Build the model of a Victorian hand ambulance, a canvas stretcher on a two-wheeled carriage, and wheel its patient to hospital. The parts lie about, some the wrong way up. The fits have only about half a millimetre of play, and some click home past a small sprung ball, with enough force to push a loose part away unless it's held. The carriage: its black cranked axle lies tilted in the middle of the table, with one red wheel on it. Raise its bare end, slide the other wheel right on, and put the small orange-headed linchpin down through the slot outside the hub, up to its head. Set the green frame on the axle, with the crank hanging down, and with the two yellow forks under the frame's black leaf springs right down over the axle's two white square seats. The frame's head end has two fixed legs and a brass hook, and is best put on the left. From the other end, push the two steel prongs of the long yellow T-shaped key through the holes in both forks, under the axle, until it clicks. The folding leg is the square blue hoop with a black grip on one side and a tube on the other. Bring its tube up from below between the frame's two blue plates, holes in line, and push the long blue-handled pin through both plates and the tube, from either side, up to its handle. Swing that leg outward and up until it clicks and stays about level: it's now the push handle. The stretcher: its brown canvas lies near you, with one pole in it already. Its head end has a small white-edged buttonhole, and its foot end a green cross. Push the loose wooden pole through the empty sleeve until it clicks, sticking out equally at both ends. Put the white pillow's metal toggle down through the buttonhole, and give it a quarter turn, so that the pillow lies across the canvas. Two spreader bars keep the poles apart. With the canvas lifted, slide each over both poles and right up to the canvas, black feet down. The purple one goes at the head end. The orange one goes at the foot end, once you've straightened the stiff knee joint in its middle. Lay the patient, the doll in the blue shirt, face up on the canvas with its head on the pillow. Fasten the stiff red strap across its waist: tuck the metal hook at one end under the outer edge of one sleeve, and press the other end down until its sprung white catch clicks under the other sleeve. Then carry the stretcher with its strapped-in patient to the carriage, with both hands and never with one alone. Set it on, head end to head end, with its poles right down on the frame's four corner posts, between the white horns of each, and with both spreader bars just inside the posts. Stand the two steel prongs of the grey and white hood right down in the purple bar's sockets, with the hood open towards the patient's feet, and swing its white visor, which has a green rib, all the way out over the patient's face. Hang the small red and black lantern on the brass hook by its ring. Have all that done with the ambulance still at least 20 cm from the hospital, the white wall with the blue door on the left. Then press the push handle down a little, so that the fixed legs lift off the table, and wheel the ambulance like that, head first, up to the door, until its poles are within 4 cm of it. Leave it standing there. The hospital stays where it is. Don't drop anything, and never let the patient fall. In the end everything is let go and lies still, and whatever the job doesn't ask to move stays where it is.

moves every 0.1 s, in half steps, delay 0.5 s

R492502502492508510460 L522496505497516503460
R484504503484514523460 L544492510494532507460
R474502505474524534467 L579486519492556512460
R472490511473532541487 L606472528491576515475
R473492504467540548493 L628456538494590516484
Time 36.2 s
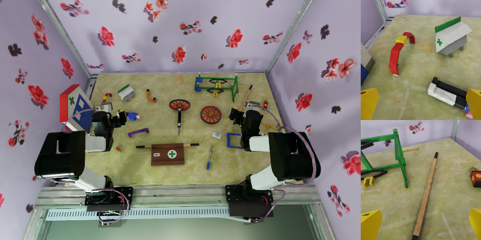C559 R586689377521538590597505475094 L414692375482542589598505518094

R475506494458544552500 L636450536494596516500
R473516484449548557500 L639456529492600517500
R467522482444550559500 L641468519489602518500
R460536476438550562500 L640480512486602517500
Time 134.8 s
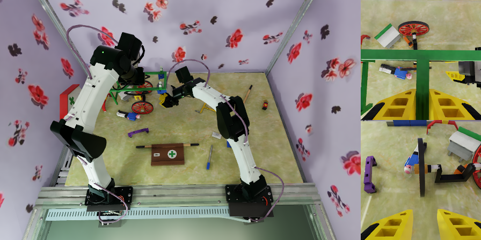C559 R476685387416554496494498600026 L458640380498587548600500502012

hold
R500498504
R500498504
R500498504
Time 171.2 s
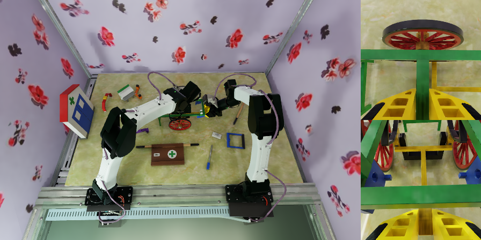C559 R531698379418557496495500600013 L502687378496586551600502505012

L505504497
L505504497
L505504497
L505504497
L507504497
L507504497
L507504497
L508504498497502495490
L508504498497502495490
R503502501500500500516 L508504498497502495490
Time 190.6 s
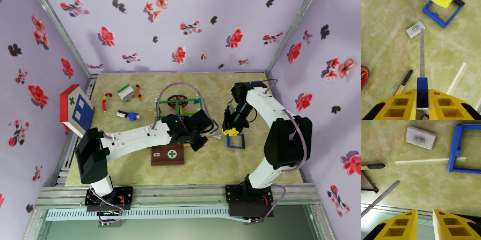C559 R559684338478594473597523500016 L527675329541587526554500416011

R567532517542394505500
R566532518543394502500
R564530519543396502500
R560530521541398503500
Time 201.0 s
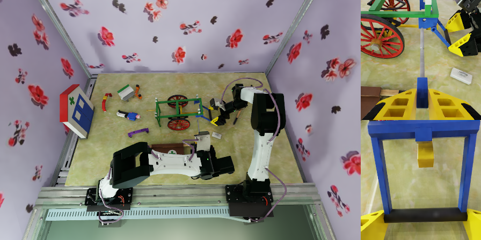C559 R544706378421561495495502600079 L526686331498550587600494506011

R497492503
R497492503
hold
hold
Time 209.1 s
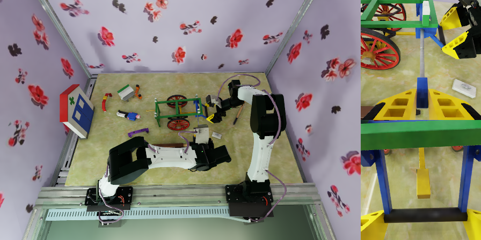C559 R537700379421561498497499600079 L526686340500550587600494504011

R501502493 L507504510
R501502493 L505504506
R499502494 L503506503
R500500496 L504506498
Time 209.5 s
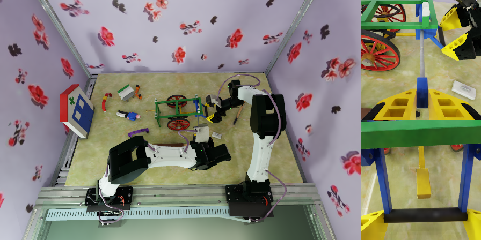C559 R537700379421561498497499600079 L526686340500550587600493504011

L503506497
L500504496
L500504496
L500502496
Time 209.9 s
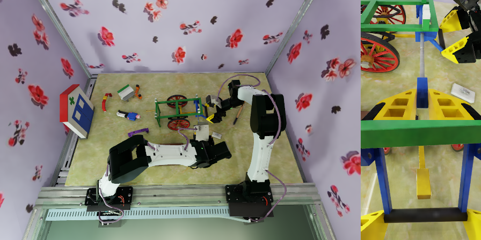C559 R538700379421561498497500600079 L526685342500551586600492505011

hold
hold
hold
hold
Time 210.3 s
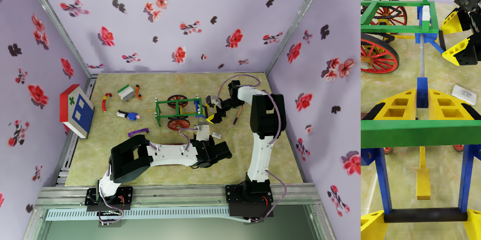C559 R538700378421561497497500600079 L527686342499550587600493506011

L498502510
L497502521
L497502532
L500502538
L500502544
L500502544
L499502547
L499502551
L501502555497502495490
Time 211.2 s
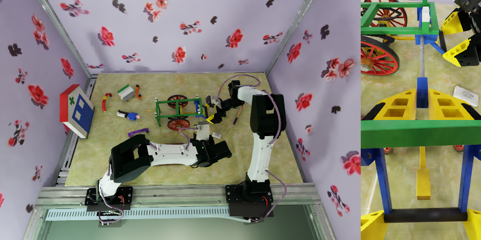C559 R538700378421561497497500600079 L526686344498549587600495505011

L500502557499502494490
L502502556499502494490
L502502552499500494490
L502502543
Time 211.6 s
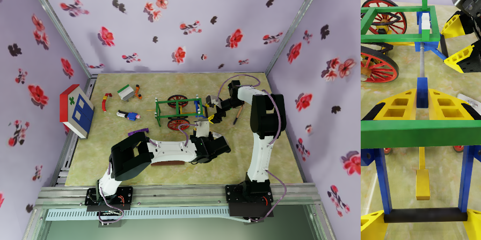C559 R537700379421561498497499600079 L526686348498549587600496504011

L501502541499500494490
R498500496 L500502542499500494490
R498498496 L501502541498500492490
R498498496 L501502541498500492490
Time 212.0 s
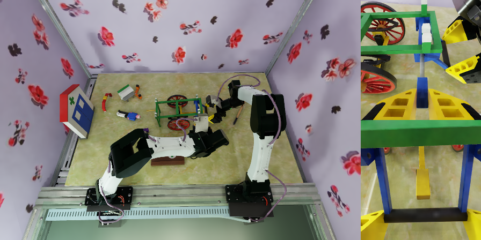C559 R538700379421561498497499600079 L526686354498549587600496504011

R498498496 L500502544499500494490
R498498496 L502502537499500494490
R498498496 L500502529499500494490
R498498496 L500502524499500494490
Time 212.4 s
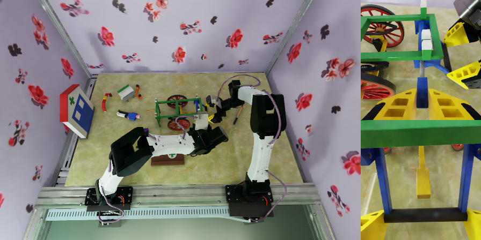C559 R538700379421561498497499600079 L526686356498549587600497504011

R498498496 L502502523499500494490
R498498496 L502502523499500494490
L502502523499500494490
L501502522499500494490
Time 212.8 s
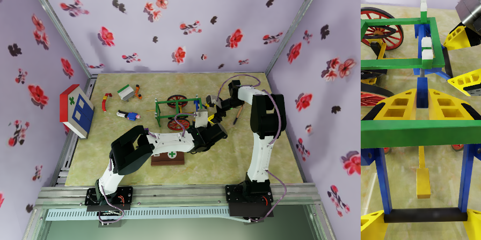C559 R538700379421561498497499600079 L526686359498549587600497504011

R498498496 L501502517499500494490
R498498496 L500500515
R497498497 L500500513
R497496497 L501500511
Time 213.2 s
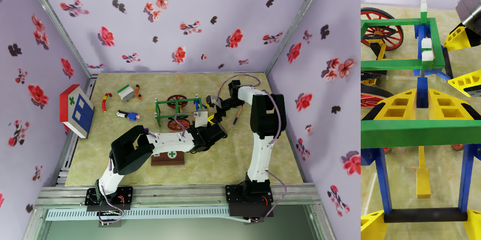C559 R538701379421561498497499600079 L526686360499549587600496504011

R497496497 L501500511
R497496497 L501500511
R497496499 L501500511
R497496499 L501500511
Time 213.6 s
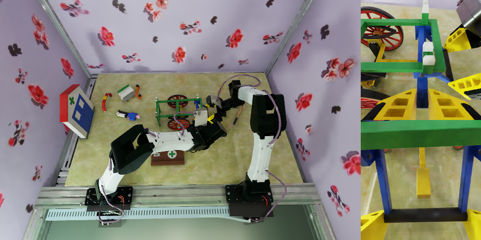C559 R538701379421562498497500600079 L526686360500550587600495503011

R496496500 L501500511
R496496500 L502500508
R497498499 L501502502
hold
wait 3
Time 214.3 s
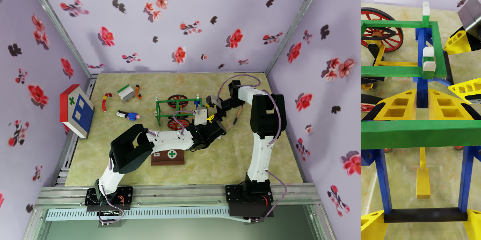C559 R538701379421562498497500600079 L526686362500550587600494504011

L501502497500500500516
L501502497500500500516
L501502497500500500513
R504502509 L504494489
R505504511 L509488485
R505504511 L508488488
R505504511 L504488489
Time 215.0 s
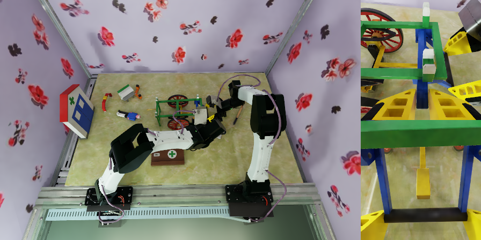C559 R537700378420560496496502600079 L525687363499550587600494505025

R505504511 L505488491
R505504511 L502476471
R505504511 L499464450
R509500509506502489490 L473454442496500500500
R513496509504502480490 L446440446493500499500
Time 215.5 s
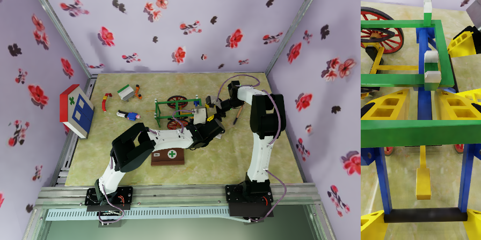C559 R537700377420560496496501600079 L525688364499550587600494505025

R518490510505502469490 L393438464483500501500
R522482510506502460490 L356450474474504505500
R526476508506502451490 L331464481464508508500
R528474509505502449490 L324474486461512511500
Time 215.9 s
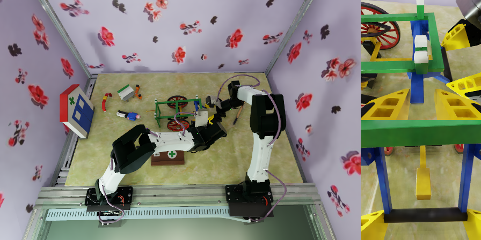C559 R537700377421561496496501600079 L526686356501551586600495501025

R530474508504502447490 L330480479458516513500
R530474508504502447490 L334486471456520514500
R529472506504504447490 L341492465454524515500
R528470504506504447490 L344496462452526515500
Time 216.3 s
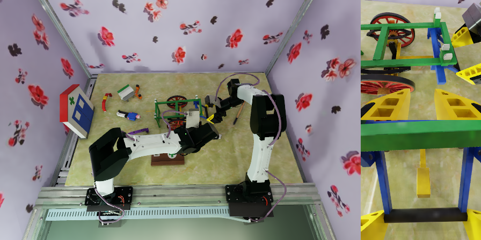C559 R538699378428569496496501600079 L510676352503558581600494501025

R530470504505504445490 L376504460457526516500
R530468504505504445490 L404512458462524513500
R531468505506504447490 L451520461469522510500
R530468504506504447490 L479518468478518506500
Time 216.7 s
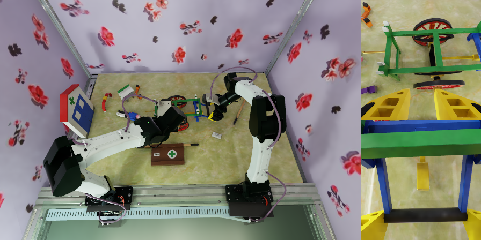C559 R540695378446584497495501600079 L479667353504572570600495499025

R530472504505504454490 L494512477487512501500
R528478504504504461490 L497504484493508499500
R528486507503504472490 L497502488495504498500
R526492508504504480490 L496500491
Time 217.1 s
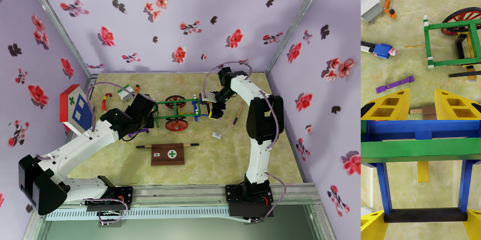C559 R540691378465594498495501600079 L464666350504582558600500493025

R525498511504502485490 L494500492
R522498510503502488490 L496500495
R520498510503502488490
R520498510504502489490
